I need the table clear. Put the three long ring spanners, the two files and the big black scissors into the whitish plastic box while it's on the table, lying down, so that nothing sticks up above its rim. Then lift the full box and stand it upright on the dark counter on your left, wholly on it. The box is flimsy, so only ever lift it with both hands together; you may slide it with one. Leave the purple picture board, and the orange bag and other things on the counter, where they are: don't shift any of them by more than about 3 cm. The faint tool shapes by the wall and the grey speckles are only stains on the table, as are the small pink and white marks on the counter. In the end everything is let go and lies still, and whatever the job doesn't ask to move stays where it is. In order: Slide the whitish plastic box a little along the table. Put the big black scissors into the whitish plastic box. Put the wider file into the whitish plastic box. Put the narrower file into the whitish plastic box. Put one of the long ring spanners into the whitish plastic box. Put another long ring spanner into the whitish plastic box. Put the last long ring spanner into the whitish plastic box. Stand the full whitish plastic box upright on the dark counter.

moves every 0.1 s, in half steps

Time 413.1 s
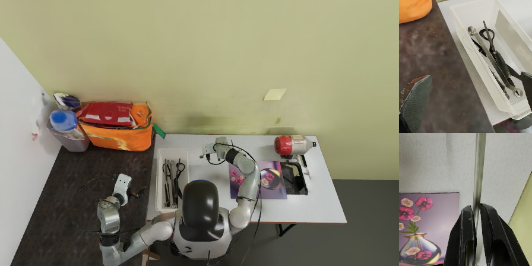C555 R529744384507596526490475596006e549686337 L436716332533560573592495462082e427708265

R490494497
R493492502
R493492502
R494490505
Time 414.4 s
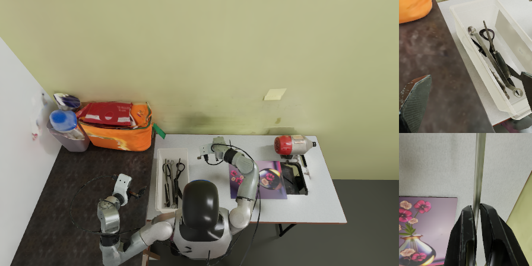C555 R526743384505596526484475595006e548685337 L436716332533560573592495462082e427708265

R361500482503426497495e441504509
R332502461502410494495e425506506
R321508436501398490495e414510501
R328514413500394485495e410514493
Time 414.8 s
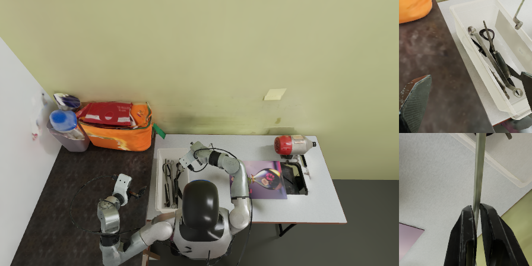C555 R493744375493596526431476569006e533687338 L436716332533560573592495462082e427708265

R348520396499394483495e414514486
R374524388500402481495e422516480
R405524393500414481495e433514479
R437522413498434485495e452512481
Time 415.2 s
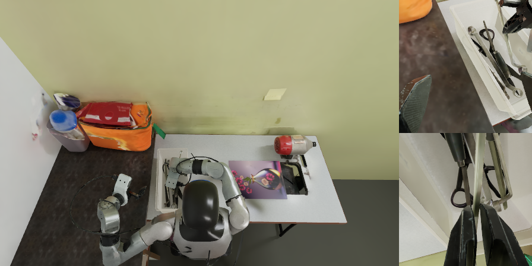C555 R470748356489597521403485517006e519689335 L436716332533560573592495462082e427708265

R467516444499458489495e471508487
R489508476497480495495e489506495
R499504491499494497495
R499504496
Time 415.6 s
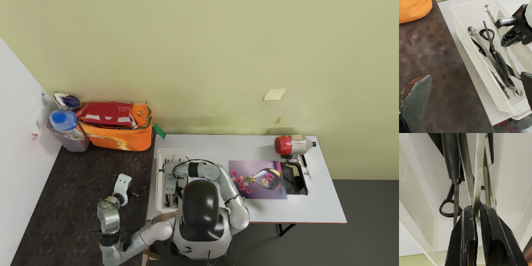C555 R467749351490598520401489503005e516690333 L436716332533560573592495462082e427708265

R501504496
R501504496
R503504497
R503504497
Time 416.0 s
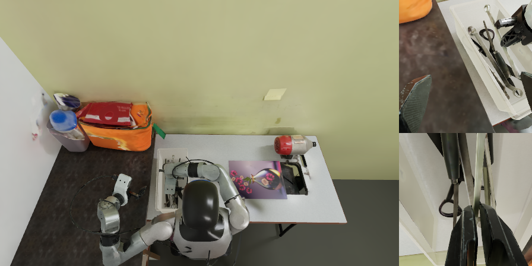C555 R467749351490597520401489503005e516690333 L436716332533560573592495462082e427708265

R501504496
R503504499
hold
hold
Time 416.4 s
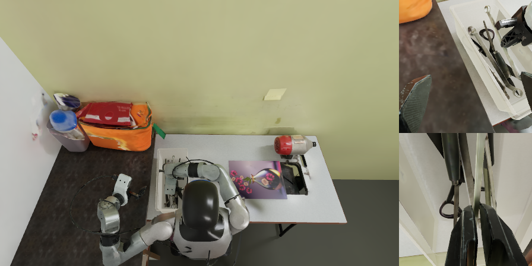C555 R467750351490598519401489503005e516690333 L436716332533560573592495462082e427708265

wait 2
R500512500 L503506505
R500524500 L505510512499498502500
R500532500 L508514515497500503500
R497532501 L512518514e497488501
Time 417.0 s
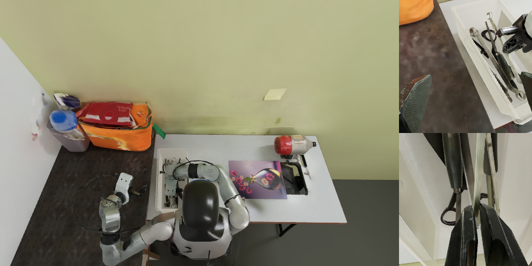C555 R468754350490598517401489504005e515693333 L436718334532561573593496463082e426709266

R498528506 L510516514495500503500e501484496
R498530506502500501496 L512512514499500502491
R498530506 L512510516501500503491
R497532503 L514514517499500502495
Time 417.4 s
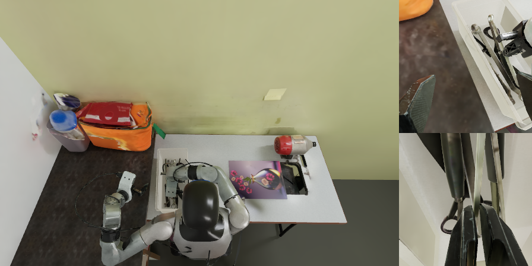C555 R468759350490598517401489505005e515696333 L437721336529563572593497464075e426707266

R497532503 L511514518
R499530504 L512514516497502501500e497486503
R499524504 L511516518497500503494e497482503
R497518503 L514516521499500504494
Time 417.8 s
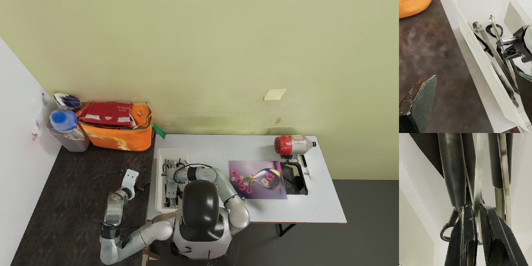C555 R468764350490598517401489505005e514699333 L438724339528565571594499465071e425705268

R496520499 L517514526499500504500
R498514499 L514512517
R499508502 L514514517499500502495
R498506499 L511516520499498502495
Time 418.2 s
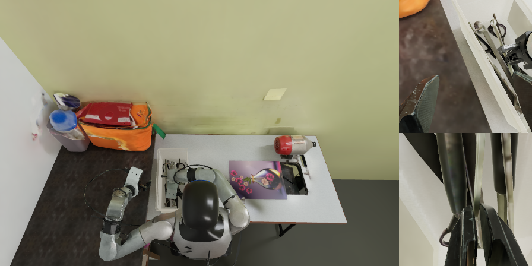C555 R468766350490598517401489505005e514701332 L440727343525567570594500466066e424704270

R498506499 L515518526
R498506499 L513512519
R498504499502498501514 L507504511
R496504499502498501513 L503498505
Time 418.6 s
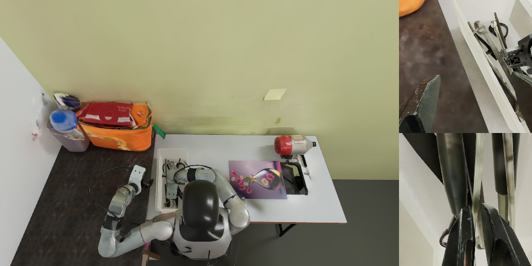C555 R468767350490598518401489505012e514701332 L441729345525568569594501466065e424703272

R496502499502498501509 L503496503
L503494503
L503494503
L501496503
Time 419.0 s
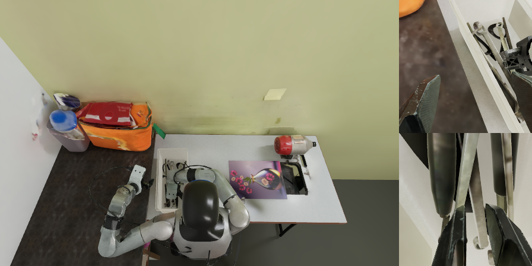C555 R468767350489598518401488505017e513701332 L442729345525568569594500465065e424703273

R501490498 L503500505499500502493
R503476499 L503506509499498504493
R503466497 L507510513
R501464496 L505512510
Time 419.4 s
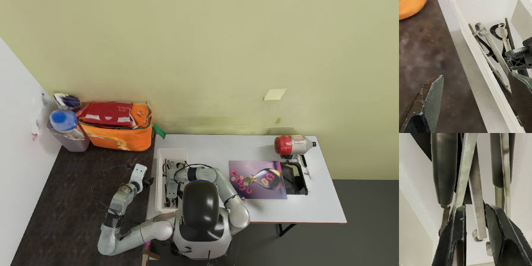C555 R468763351489597520401488504017e514699333 L442730347523568569594502466059e423702274

R502466494 L507512511497500501500
R502466494497500501500 L505512510
R502464494 L507512513497498501500
R500466494 L503510509
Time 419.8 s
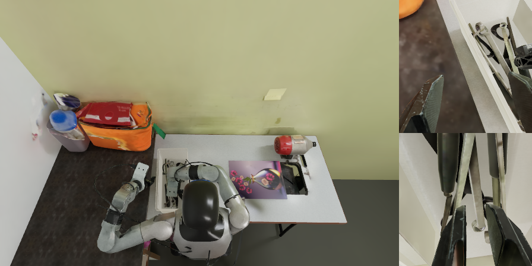C555 R469758351489597520401488503017e516694334 L443732349522569569594503466059e423701276

R504468493499498504500 L505510510497498501494
R509468492500498506500 L505512512499498502494
R514468490500498506500 L507514513499498502500
R510468486500498508500 L505514512497498501500
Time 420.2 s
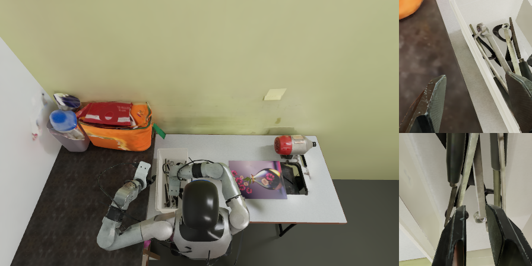C555 R472753351487597521401487503017e520690335 L444733351521570568594504467054e422700278

R510468486501498509500 L507512513
R510468488502498507500 L507512513497498503500
R510468488502498507500 L505512512
R505476491 L504510508
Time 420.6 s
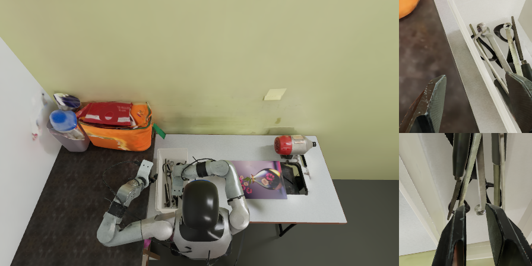C555 R474748350484596523401483502017e525686336 L445735353519571567594505467054e422698281

R510482486500498508509 L504510508498498499493
R517486484503498511509 L505510510497498501493
R524486484505496512505 L506512514
R524488482505496510500 L504512514499498502500
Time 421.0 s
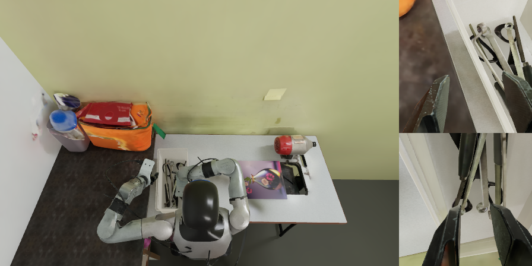C555 R478746348479595523402478501025e530683337 L446737355518572567594506468047e422697284

R526488485507496511500 L504514514499496502500
R523488486507496511500 L504512514
R519490487507494511500 L505510512499498502500
R516496488506494508515 L503508509499498502493
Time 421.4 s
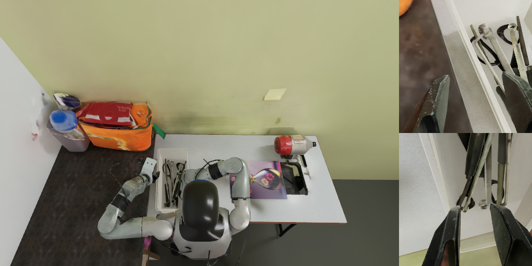C555 R483745346473593526404472499029e536681337 L447740357516573566595507469046e422695287

R516500488506496508515 L503508509497498501493
R516502488504498508507 L501506509
R516502488504498508500 L501504509
R514502490504498508500 L502504507
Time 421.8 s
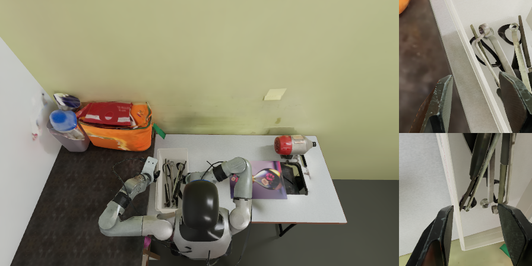C555 R486745345469591528405469498040e540681337 L448741359515574565595507469041e423694289

R511502491504498508500 L502504507499498502500
R509502492502498507500 L503504505
R509502492503498505500 L503502505
R509502492503498505500 L501502504
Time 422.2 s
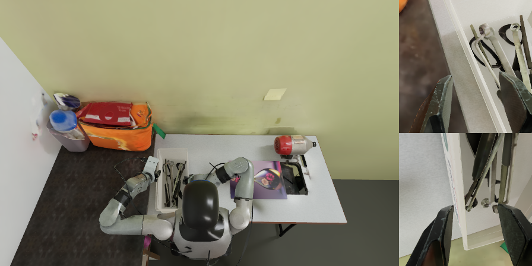C555 R488746344466589530406466497040e542682337 L449742359514575565595508470041e423693291

R508500494503498505500 L501502504
R508500494 L501502504
R506500494501498504500 L500500506
R506502494503498505500 L500500506
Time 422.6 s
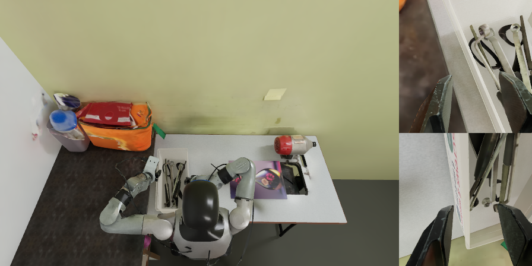C555 R490746343465588530407464497040e544682336 L449742360514575565595508470041e423693292

R507502492503498505500 L500500506
R509500492 L501502504499498502500
R508500494501498504500 L501502504
R506502494 L501502504
